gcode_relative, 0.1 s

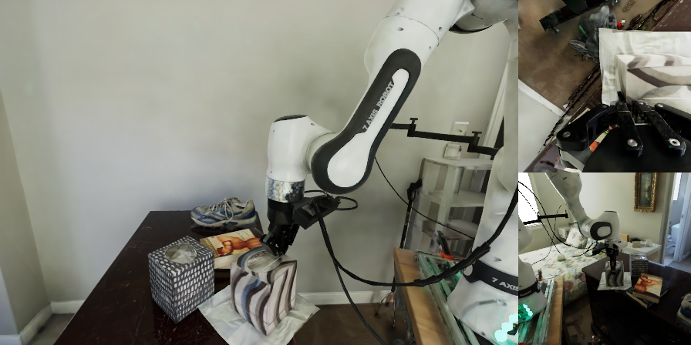R 450 72 112, 1 -1 -100, 34 94 -1, 10. Camera 327 574 477, 34 -90 -27, -93 -36 5

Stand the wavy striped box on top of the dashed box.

G91 G1 X-0.2 Y0.0 Z8.1 A0.0 B0.0 C0.0 S0.0
